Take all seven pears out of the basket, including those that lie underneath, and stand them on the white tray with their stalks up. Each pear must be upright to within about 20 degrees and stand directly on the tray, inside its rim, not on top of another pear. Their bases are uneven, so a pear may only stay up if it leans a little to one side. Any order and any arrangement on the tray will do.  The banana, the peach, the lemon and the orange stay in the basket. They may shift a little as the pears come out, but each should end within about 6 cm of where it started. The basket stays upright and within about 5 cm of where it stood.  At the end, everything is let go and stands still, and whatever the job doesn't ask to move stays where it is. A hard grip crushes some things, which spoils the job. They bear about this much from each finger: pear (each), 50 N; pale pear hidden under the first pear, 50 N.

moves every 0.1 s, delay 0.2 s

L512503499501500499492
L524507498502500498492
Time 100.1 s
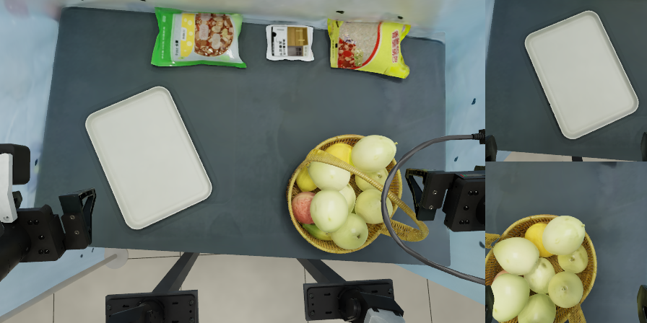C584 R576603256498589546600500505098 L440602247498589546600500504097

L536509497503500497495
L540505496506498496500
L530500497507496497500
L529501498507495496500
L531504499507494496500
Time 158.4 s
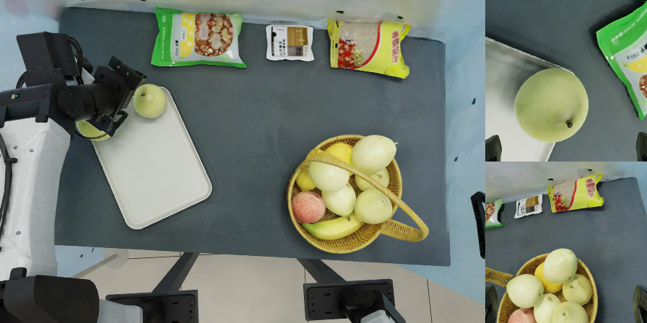C584 R592599248487564576595529492093 L446649297524589539556455570092

R505527523484514499500 L488443479517510505500
R503527524484513499500 L489444477517510505500
R506519518489511498500 L495459483513509503500
R505515518491512497500 L495459484513509504500
R503513519492512496500 L495458482514509504500
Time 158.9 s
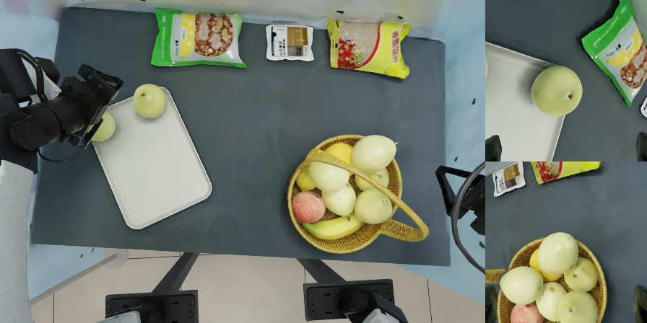C584 R589612256489580558593529478093 L439633291521583552562448559092

R497516524490510496500 L492452478516510505500
R501511520493509496500 L495456483515508504500
R499513516494510496500 L497454483516509505500
R496515513493510496500 L497456480516510505500
R490519515492509496500 L494454478517510506500
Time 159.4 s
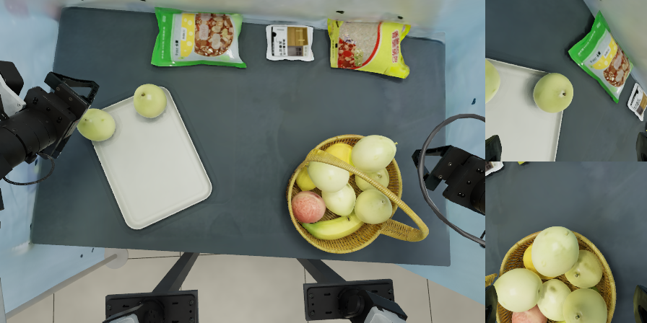C584 R585619261493589546591524466093 L435621285521576562567443547092

R487526514489510496500 L493448476520510507500
R486528511489510496500 L496446476520510507500
R486525508490510496500 L499451478519510506500
R490523505492510496500 L500457481517510506500
R493522503493509496500 L502463483515510506500
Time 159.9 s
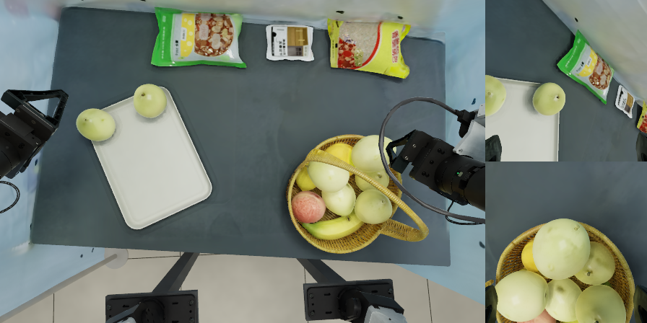C584 R577628264496595532589518457093 L428607277519565574573440533092

R495520502494507496500 L504467485514509505500
R496520501495506496500 L505469487513508505500
R497518501495505496500 L506472488511507505500
R499517501497504496500 L507476491509507504500
R500516502497503496500 L508480493508506504500
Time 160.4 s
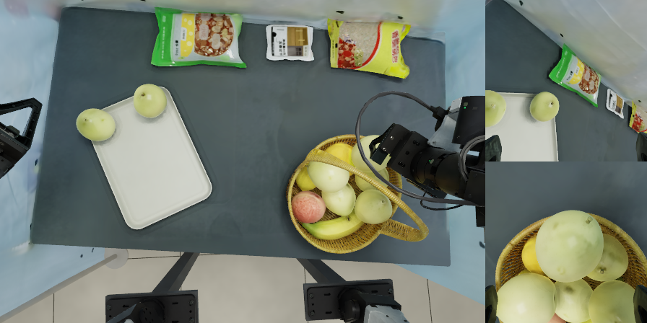C584 R574633265498596526586515452093 L426601274521558579575439525092

R500516502498502496500 L508482494507505503500
R499516503498502496500 L508482494507504503500
R499517503498502496500 L507482494506504503500
R500515502498501496500 L507483494506504503500
R501512502499501496500 L506485495506503503500
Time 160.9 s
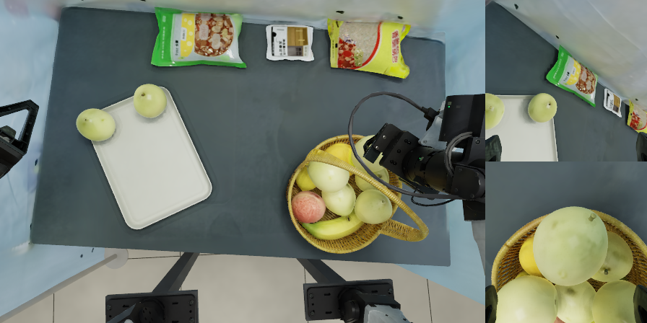C584 R573636265499597524585513450093 L427600274522557579576439522092

R502509501499501496500 L504489497504502502500
R502509501499501496500 L502495499
R502508501499501496500
R502508501499501496500 L498501502
R501507500499501497500 L498501502
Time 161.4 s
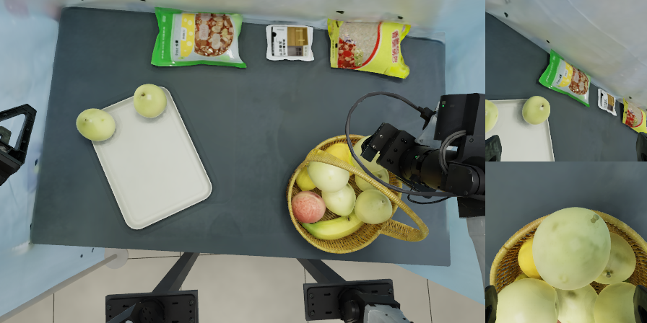C584 R573637266500597524585512449093 L429595272523553581578440517092

R501505500 L498501502
R501502500 L498501502
L498501502
L498501502
L499501502
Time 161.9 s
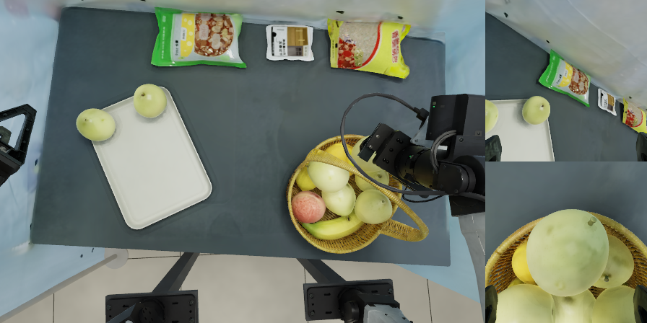C584 R574639266503597523585510448093 L429595272523553582578440517092

L499501502
L499501502
L499502502
hold
hold
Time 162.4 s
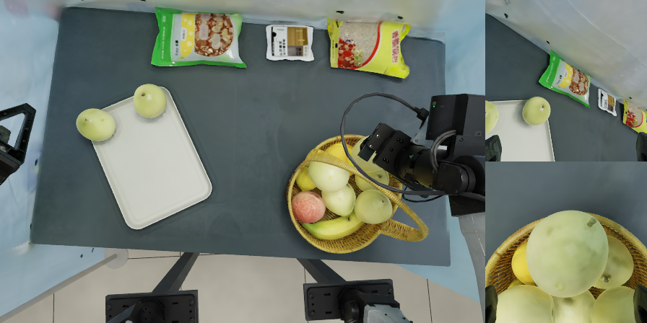C584 R574639266503597523585510448093 L428596272523553582578440517092

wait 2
R501510503
R502518507
R502517507
R503516510
R503512510503499500500
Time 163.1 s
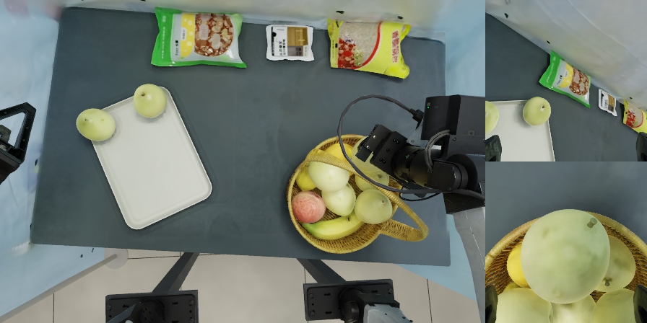C584 R574644266503598520585508448093 L428596272523553582578440517092

R503513510
R503512509
R503509509
R503507508
R503507507
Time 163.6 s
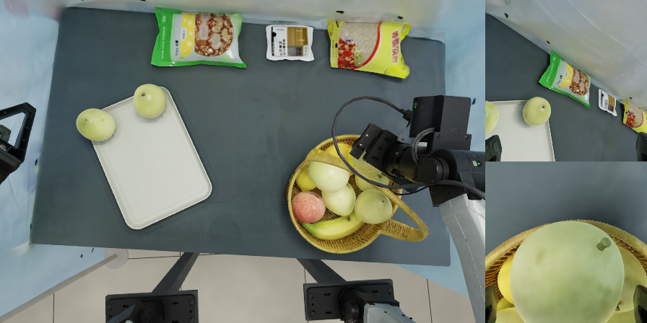C584 R574649268503598521585509448093 L428596272523553582578440517092

R503508506
R503509505
R503505505
R503502504
R503500504
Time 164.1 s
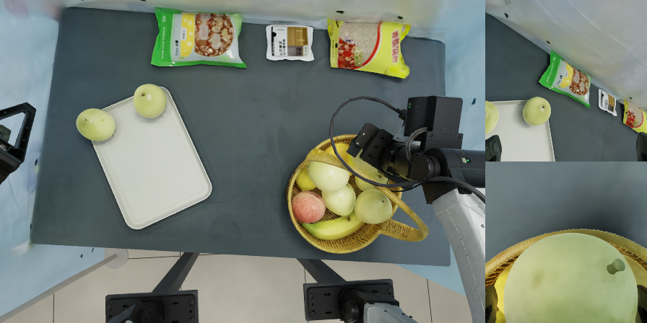C584 R574652269503598522585509448093 L428596272523553582578440517092

R503499503
R503500502
R503500502
R502500501
R501500501500500501495
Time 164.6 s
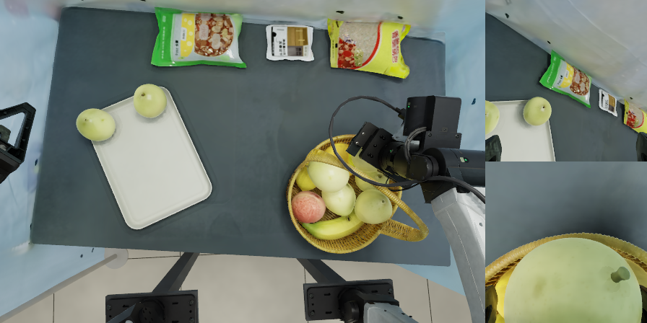C584 R574652269503597523585509449093 L428596272523553582578440517092

R501500500500500501495
R501500500500500501489
R500499500500500501489
R499499500500500500489
R499499500500500500489
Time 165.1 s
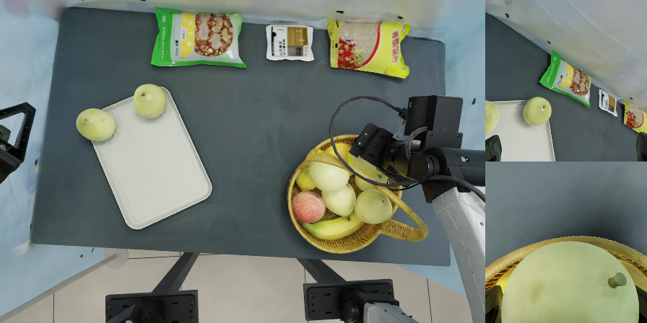C584 R575653270503597523586509449079 L428596272523553582578440517092

R498499501501500500489
R498499501501500500495
R499499501500500500495
R499499501500500500495
R500499501500501500505
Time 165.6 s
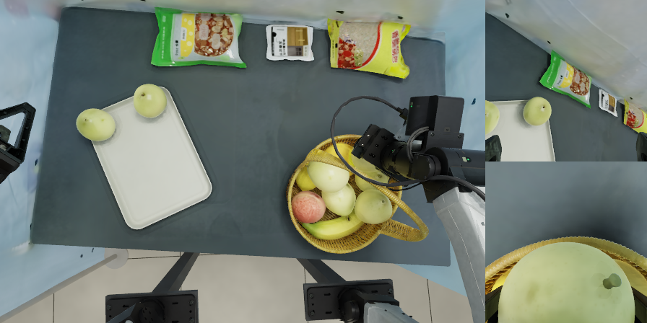C584 R575653269503597522586509449077 L428596272523553582578440517092

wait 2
R498492503501499500500
R496485505
R494479509502497499500
R491473512502496499500
R489472513503496498500
R488473512502495498500
R488476511502495498500
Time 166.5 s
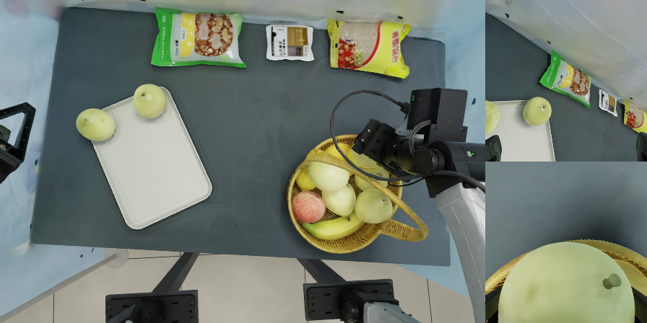C584 R573648273503597524587510451077 L428596272523553582578440517092

R489476512502495497500
R489477512502495497500
R488477514502495496500
R488478514502495496500
R487479514503495495500
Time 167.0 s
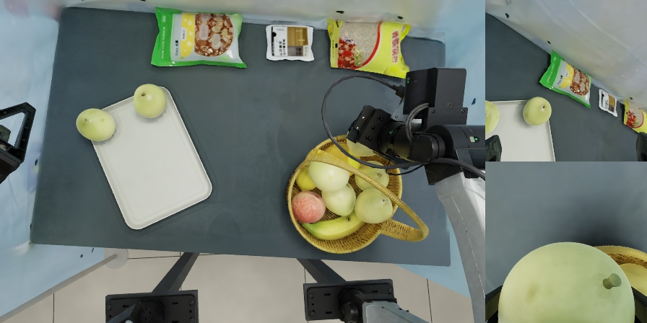C584 R567642278501597526590510457077 L428596272523553582578440517092

R484479516503494495500
R481478519504493494500
R474479523505492493500
R469481523506491493500
R476484517505493493500
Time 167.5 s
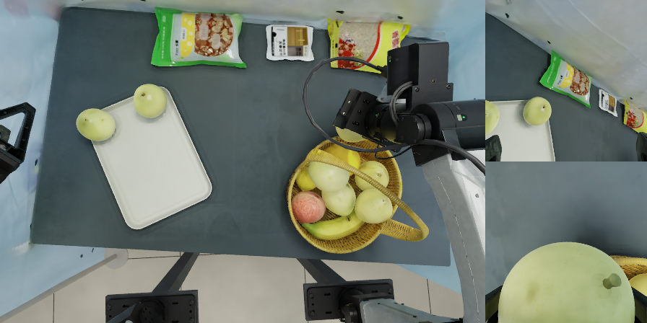C584 R559637286502596528593509465077 L428596272523553582578440517092

R475488515505494493500
R473490515506494493500
R468490517507493493500
R462492515508493493500
R461491515510493493500
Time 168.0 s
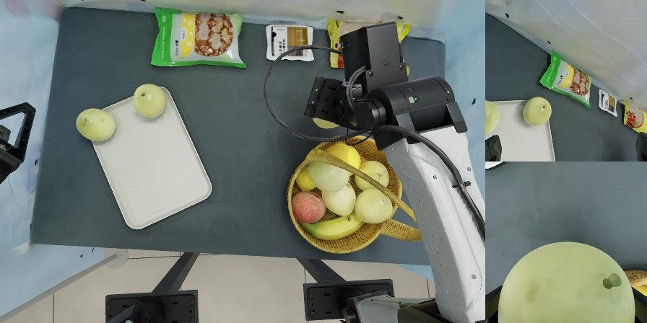C584 R545637291503595531597505478077 L428596272523553582578440517092

R461491515511494493500
R472489516512496495500
R471488516513497496500
R469487515513497496500
R462490513514495495500
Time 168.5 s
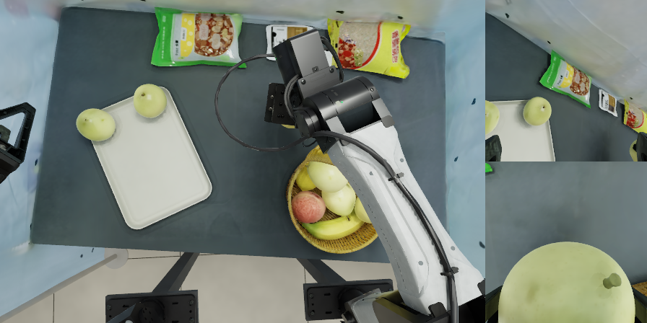C584 R530639291504594534599499490077 L428596272523553582578440517092

R468489513512496496500
R467488511513496497500
R467487512514497497500
R462487512516496496500
R466486511514497498500
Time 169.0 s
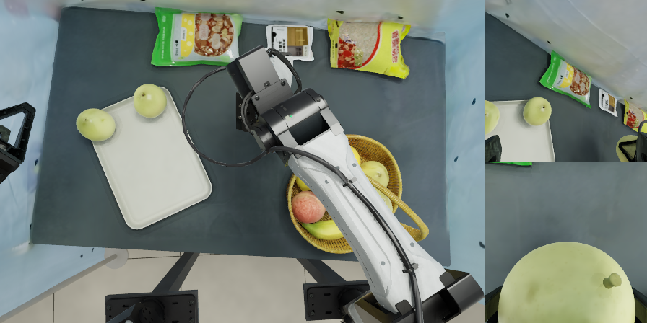C584 R516642291505592540600495500077 L428596272523553582578440517092

R465486510514497498500
R465485511515497498500
R461486512516496497500
R466485510515497498500
R464486508515496499500
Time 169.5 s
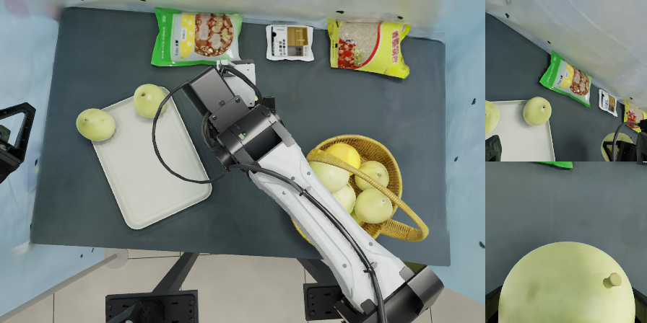C584 R500645289505588547599489511077 L428596272523553582578440517092

R464486508515496499500
R459486509516495498500
R465485509515496499500
R464486507515496499500
R464485507516496499500
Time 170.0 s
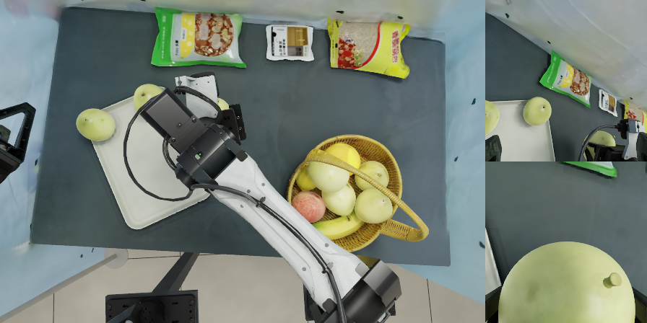C584 R487648286502585552597486518077 L428596272523553582578440517092

R458486507517494498500
R465485507516495499500
R464485506516495499500
R462484507516495499500
R456485508518494499500
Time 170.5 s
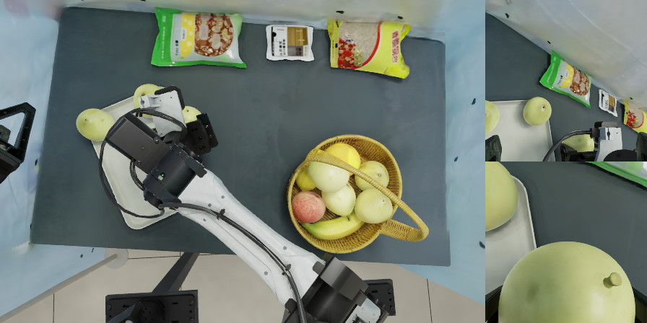C584 R473652283500581559594481527077 L428596272523553582578440517092

R465484507516495500500
R465485505515495499500
R463484507516495499500
R463483510516496500500
R465487506516496500500
